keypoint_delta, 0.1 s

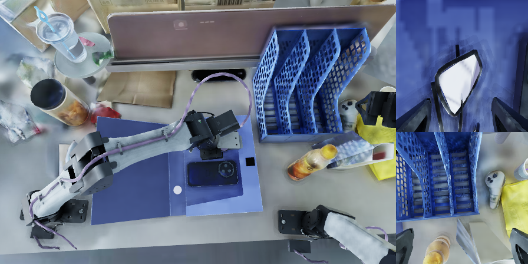R 417 467 192, 4 88 48, 100 -1 -6, 90. L 63 757 164, 26 97 2, 6 0 -100, 56. Camera 778, 1 96 27, 100 -1 0

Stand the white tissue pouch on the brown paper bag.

R500500500 L495487499501500494500500503
